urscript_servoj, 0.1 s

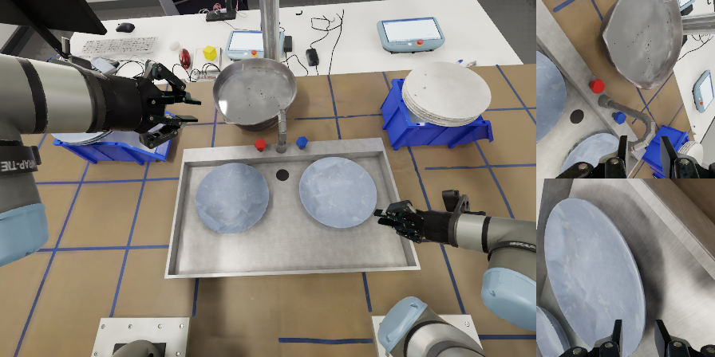R joints 44 -101 153 -129 -47 -8, 369 -299 73, 36 60 -71, -55 -48 -68, 31. L joints -86 -76 -116 -44 60 -60, 514 147 380, 53 -47 -71, 61 -38 70, 31. Camera 227 -10 687, 41 4 -91, -2 -100 -6
servoj([0.7694, -1.7676, 2.6786, -2.2438, -0.8176, -0.1366]) # right
rq_move(164) # right
servoj([-1.4963, -1.3197, -2.0175, -0.7724, 1.0463, -1.0465]) # left
rq_move(166) # left

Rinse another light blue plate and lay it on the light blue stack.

servoj([0.8107, -1.7192, 2.6852, -2.3410, -0.8237, -0.0765]) # right
rq_move(165) # right
rq_move(165) # left
